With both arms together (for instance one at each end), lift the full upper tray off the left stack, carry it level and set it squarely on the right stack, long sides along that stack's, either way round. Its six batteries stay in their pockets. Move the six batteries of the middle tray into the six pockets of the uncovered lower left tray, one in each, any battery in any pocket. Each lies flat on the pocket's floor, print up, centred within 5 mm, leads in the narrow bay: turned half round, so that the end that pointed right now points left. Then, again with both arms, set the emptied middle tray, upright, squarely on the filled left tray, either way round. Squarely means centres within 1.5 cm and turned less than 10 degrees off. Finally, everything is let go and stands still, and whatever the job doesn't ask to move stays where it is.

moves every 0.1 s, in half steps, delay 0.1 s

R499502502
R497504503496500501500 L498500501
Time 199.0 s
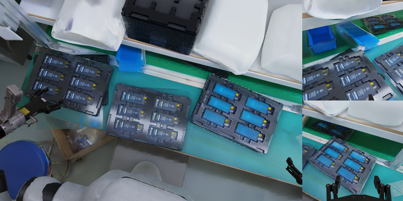C579 R616677236491557582599498513071e574672129 L409714291550559563579499439071e397675173

R486518510490498503500e514466485 L495500504
R477530515489496503500e519458482 L490500509499500498500
R454550522481496508500 L484498515500500494500
R438560531478496511500 L477498520500500494500
R413564545477492513500 L470498526500500494500e471492528
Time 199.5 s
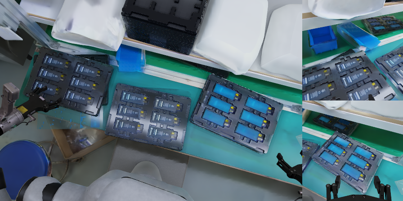C579 R609687241486566574599506513071e579668129 L406714294552558563579496439071e394675176

R397566554476492516500 L467498529500500492500e466490533
R379568562472490519500e567518557 L463502530498500492500
R367568565472490519500e594490568 L465502529499500490500
R361568565472490517500 L466500531500500492500
R353580566468490518500e615480616 L464500532500500492500e467484542
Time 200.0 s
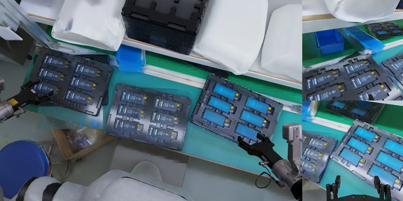C579 R584701254473576559596523515071e592669140 L398714300556555563578490439071e388674184

R337586568464490519500e624468654 L464498534499500490500e465478542
R327588569462492520500e612478688 L461504531498500492500
R327580565462494518500e566522697 L463502530498502492500
R330570566463496515500e515568700 L464498532500500492500
R318552570469496514500e475590700 L462498534499500490500
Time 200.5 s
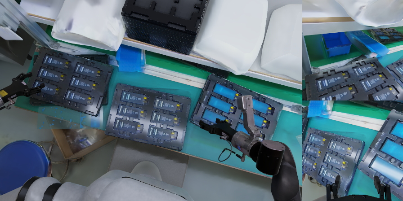C579 R551716269457580542590543511071e606672170 L389714309560550562577483439071e381671196

R305532574477492515500e444594693 L464500532499500490500e471470549
R306514571490492514500e422582664 L462502533500500492500e470464551
R331502564498496513500 L460514527496500495500
R351506554502500512500 L464516528496500493500
R354508549502502512500 L469516530498500492500
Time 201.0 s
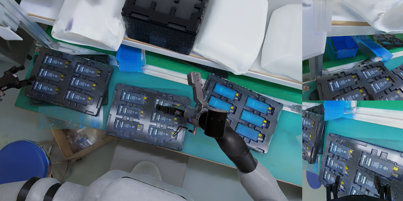C579 R509722285447578533584554507071e591690202 L380715316565546561575476439071e376667208

R352510543504504513500 L474522525500500494500
R352510543506504513500 L477526522500500494500e493486552
R350510537508504512500 L486526515e494484544
R355508538507504510500 L487530506
R365506531509504510500 L497530503
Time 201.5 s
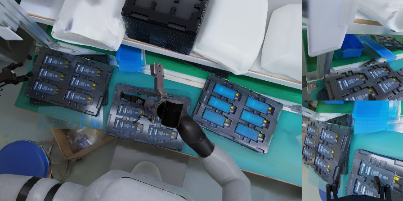C579 R477725295442571540579561507071e569698214 L375721320567543561574473439071e375665219

R378506531511506507500 L499528502
R400506520508504506500 L501528502
R417504515510504505500 L500528500e504502520
R445502511509504503500 L501520502e501498516
R459502502507502502500 L498518499
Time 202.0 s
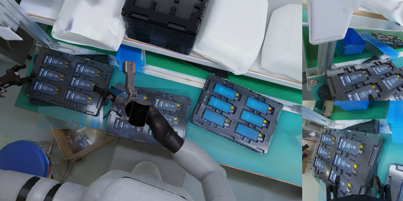C579 R451726302441564549576564509071e552698220 L375728320567543561574472438071e376667223

R478502503506502500500e501490518 L499508502
R487502498e511488522 L500506500
hold
Le497494505
Le497492505
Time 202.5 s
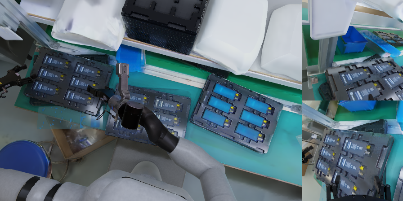C579 R447726302441562552576564510071e550697223 L375729321567543561574472438071e376667224

hold
hold
hold
hold
hold
hold
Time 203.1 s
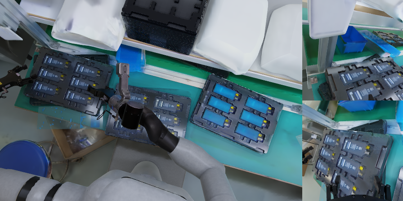C579 R447727302441562552576564510071e551697223 L375730320567544561574472438071e376667224

hold
R501504502 L501504502
R501508502 L502508501
R501524504 L505522503
R501536504 L505536503
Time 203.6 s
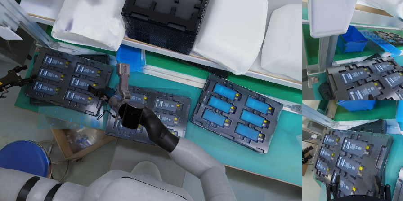C579 R447728303441562552576565510071e551696223 L375731321566544561574473439071e376667225

R502540501e511494507 L505534503
R501534498e511494509 L506528505
R499518502 L509516501
R492508502 L513506500e499496504
R482498503 L518500497e491488492
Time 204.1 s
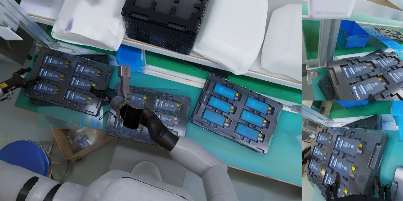C579 R447735303441562552576564510071e552695224 L376737321566543562574473439071e379671228

R478496504 L520504490
R480496504e493488519 L519504492
R484496503e498486521 L517502493
R485494500 L519500494499504496500
R487492498 L519498494499506496500
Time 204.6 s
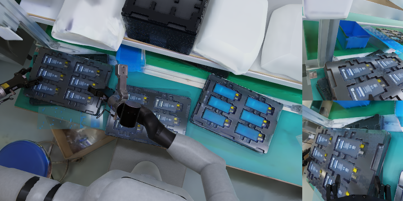C579 R445736304442563552577564509071e550694227 L377738321564544562576474440071e377669225

R489478497 L519484494499506496500
R488464495 L519472494499506496500
R486448496 L519460494501506498500e478458488
R482438497504498505500e506484521 L515454495e476450489
R484440496e507482523 L515464489498506499500
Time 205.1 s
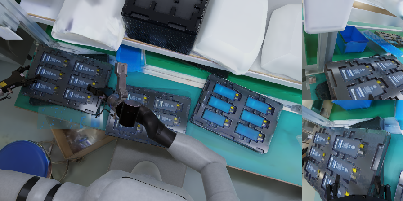C579 R445730304443564552577563508071e551693228 L377730321565543563575474440071e374663223

R484444496 L516468491498506499500
R484460496 L515480493498506499500
R484474496 L515490495
R484482495 L515496495
R484482495e499492509 L518494497
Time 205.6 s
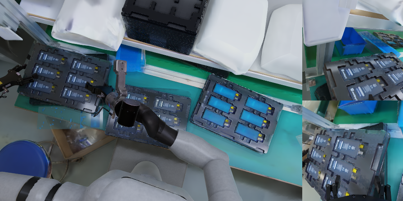C579 R445725305443563553577563509071e552691231 L377726320565544561575473440071e372658222

R484482495e499492509 L518496497
R484482495 L518496497
R483484493 L516496497
R483484493 L516496497
R483484493 L516496497
R483484493 L516496497
R483484493 L516496497
R483484493 L516496497
R483484493 L515496495
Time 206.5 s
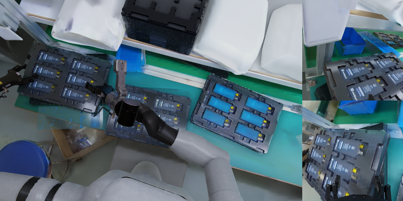C579 R445725305443563553577563508071e553690232 L377726320565544562575473440071e372657222

R483484493 L517496495
R483484493 L517496495
R484484495 L518496497
R484484495 L516496499
R484484495 L516496497
R483484493 L516496497
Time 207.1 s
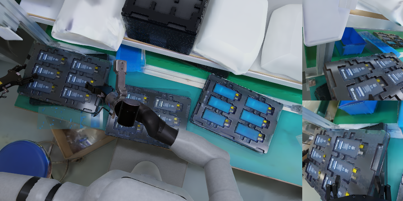C579 R445725305443563553577563509071e553690232 L377726320565544562575473440071e372657222

R483484493 L517496495
R484484495 L517496495
R484484495 L516496497
R484484495 L516496499
R483484493 L516496497
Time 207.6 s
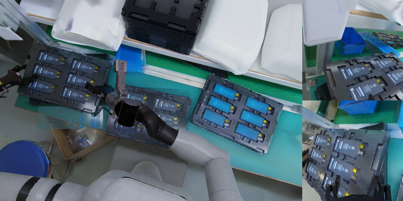C579 R445725305443563553577563509071e553690232 L377726320565544562575473440071e372657222

R483484493 L518496497
R484484495 L517496495
R486484494 L518496497
R488484493 L520496496
R497484490 L530496495501506496500
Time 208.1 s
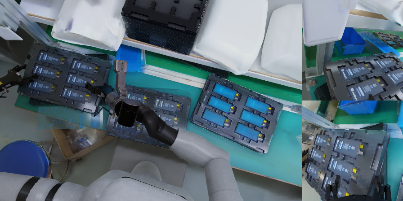C579 R446725305443563553577563509071e554690231 L377726320565544561575473440071e372657221

R505484488 L540496494501506496500
R526486484499498504500 L560496490501506496500
R542486479e551500491 L575498486501508496500
R566486478501500504500e571502478 L597498477498510494500
R582484475 L614496476498512494500
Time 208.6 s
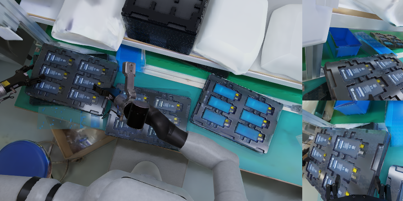C579 R457724302443563553577563508071e565690227 L389726319567544561574473438071e371655217

R604488470501502504500 L635496469498514494500
R615488467 L647496468500514494500
R626490466501502504500 L657494467500514492500
R629488465e595488406 L661492466500514492500
R631490464501502502500e587482396 L663492465500516492500
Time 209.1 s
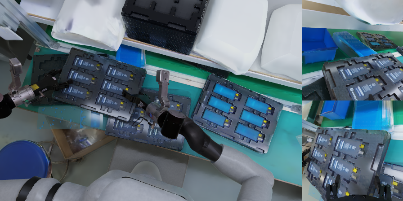C579 R486724296444563554577563506071e588687215 L418726314571542556569471434071e371655211

R631492464501504504500 L663492465498516492500
R631490464 L663488467500516494500
R633492464501502502500 L665484466500516494500e513538515
R633492464e563426405 L665486466500516492500e520554517
R633494464501502502500e551420407 L667480470501514489500
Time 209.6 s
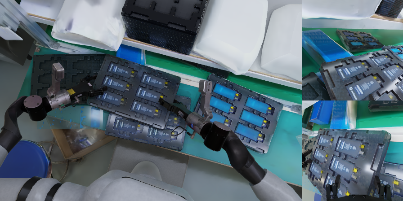C579 R525724287446563556577563504071e610672190 L457728307577542548562468428071e374662214

R633494464501504502500 L667480470501514489500
R633496464 L666478468501514489500
R636496465501502502500 L666478468501514489500
R636496467501504502500 L666476468501514489500
R636498467 L666476468501514489500e587598519
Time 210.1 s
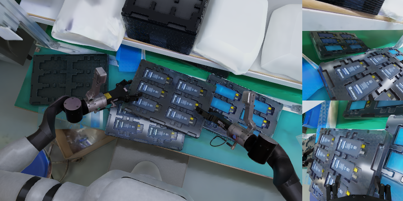C579 R557723279447562558577564502071e619650174 L490728302581540542556466424071e384679219

R634498467500504500500 L666476468501514489500e598592520
R634498467 L666476468498514488500
R632498468500502500500 L663478467499514490500
R629498469499502502500 L657478467499514490500
R625498470499504502500 L653480466497514490500
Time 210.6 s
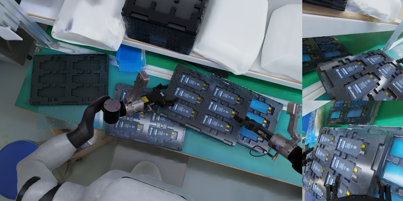C579 R593723271450562560577563499071e620634169 L527727296586537534547464420071e406698226

R611498474 L639482468498512492500e608536517
R600500478 L627480470500512492500e602528513
R578500487502502501500 L603482475498510492500
R561500494 L585486478498510494500
R535504498 L562494483500508494500
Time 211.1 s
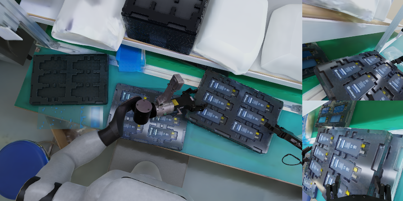C579 R622724264452563560578563497071e620635169 L556726291590535527540461417071e428705230

R521510500 L546500486500506494500
R503516503 L528508487499506496500
R495518506 L519508488499506496500
R488516508 L514508492
R488514508e496532495 L512506490
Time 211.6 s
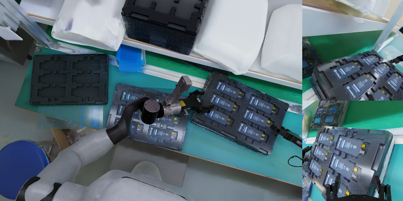C579 R627728263452563561578563496071e620640170 L561731291591534525538461416071e433705232

R487510506e496528495 L512500490
R485510500502502506500 L511498488
R484510501 L511500488
R485506505 L511500488
R485502505 L509500489
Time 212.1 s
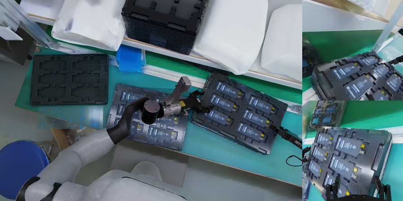C579 R627731263453563561578562495071e620644170 L561732291591533525537461416071e433705232

R483498505 L509498489
R489498503 L505498490
R492498502 L500498492
R498498499 L492498494
R503498497 L487500498
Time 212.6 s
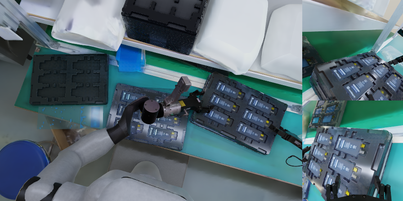C579 R627731263452563561577563496071e620644170 L561732291591533524536460416071e433705232

R507498496 L487498504
R511500495 L487496506
R507492489 L485486498
R505484482 L483478491
R503474474 L481468485
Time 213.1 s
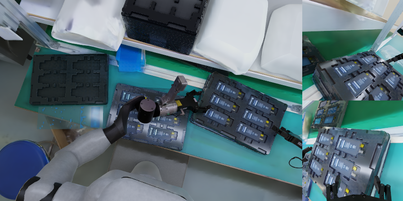C579 R629728261451561562577564497071e620642170 L557730290592533523536460416071e429705232

R499472469 L480464483
R496472468 L480462483
R496474466 L482464482
R496482474 L488474487
R497492482 L491482492
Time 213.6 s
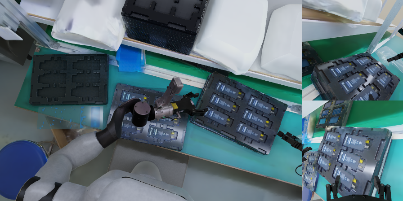C579 R630721256451561562577564497071e620630170 L553723286592533523536460416071e425704229

R498498492 L495492497
R499500496 L498496499
hold
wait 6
L500500500502500501491
L500498500504500501491
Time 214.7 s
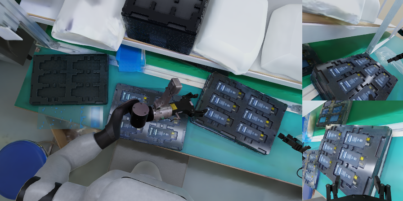C579 R629720254451562562577564497071e620627170 L552721286592533524536460415068e423704229

L496498495516506505485
L491498492526510511490
L486498488546518520494
L482498482560524526500
L473502475575534534500
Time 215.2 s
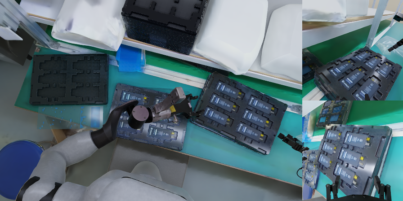C579 R629720254451562562577564497071e620627170 L549722284589538525529493405055e417700236

L470502471583542540500
L468504470589550544500
L465504469591554545500e464440574
L463508469589558544500e471436569
L465508469584562543500
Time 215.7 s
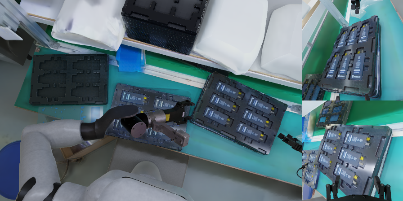C579 R629720254451562562577564497071e620627170 L541724277583551523483562423055e408688251

L464510471582566542500
L464510471578570543500
L462516472575574542500
L465514475572578539500e502448541
L461520474568582538500e504454532
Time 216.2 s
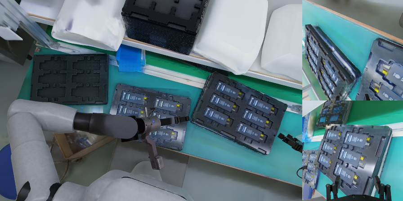C579 R629720254451562562577564497071e620627170 L531728268571569515430569516055e406670268

L463520474563584535500
L461522476559586534500
L463522476555590531500
L467520474550592527500
L467522474545592524500e522466525
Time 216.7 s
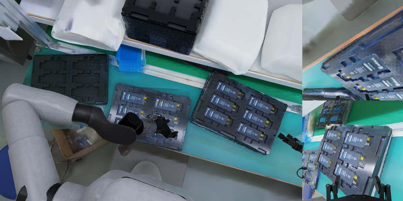C579 R629720254451562562577564497071e620627170 L522734262558582503456528585055e409660275

L471520482535580519500e520472519
L474520483526568515500
L481516491517552509500
L486512494512536507500
L492508500507520504500
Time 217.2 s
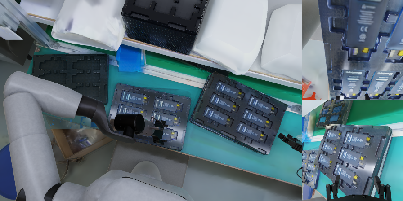C579 R629720254451562562577564497071e620627170 L516738256545589492516501599055e414652280

L496504499503510503500
L499502502
hold
hold
hold
hold
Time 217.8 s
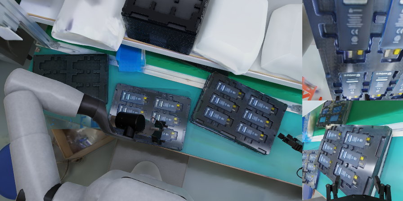C579 R629720254451562562577564497071e620627170 L515739256544589491520500598055e416650281

hold
L501506502
L501510502
L500520500
L501528498
L499524496
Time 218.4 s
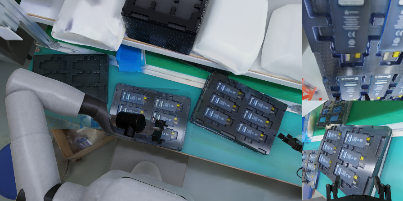C579 R629720254451562562577564497071e620627170 L515742257544590492520499598055e416651281

L499516496
L499508496500500500476
L501504498500500500476
L501502498500500500483
L499502498500500500488
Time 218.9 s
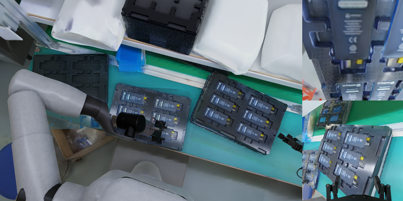C579 R629720254451562562577564497071e620627170 L515744257543590492520499598043e417652281

L499498498500500500488
L499494498500500500488
L499484498
L499474502500496500490
L491470513501486502490
L481470520501476504490
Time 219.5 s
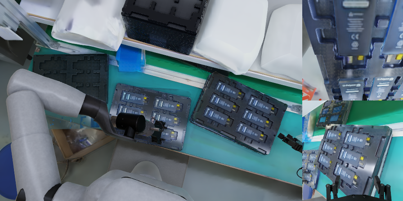C579 R629720254451562562577564497071e620627170 L514741257542590493516500599043e414652280

L463478536500456506490
L447484545497440509490
L426488560495420510490
L415488572494408508490
L407492579495400504490
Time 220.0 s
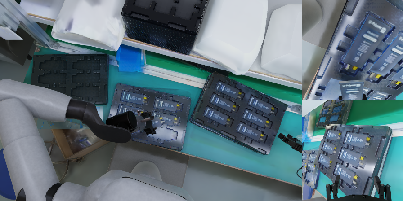C579 R629720254451562562577564497071e620627170 L501737269534593511465501594043e404654274

L404492582496394501490e438514448
L399494581499394496490e444514446
L401494580500394494490
L399496579501396491490
L400498583505396488490
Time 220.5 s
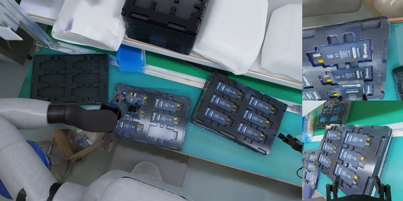C579 R629720254451562562577564497071e620627170 L477735290514593534404505526043e391656263

L397502581506396486490
L397504581506396486490
L395504582509396487490
L398504583512398486490
L401506580516400485490
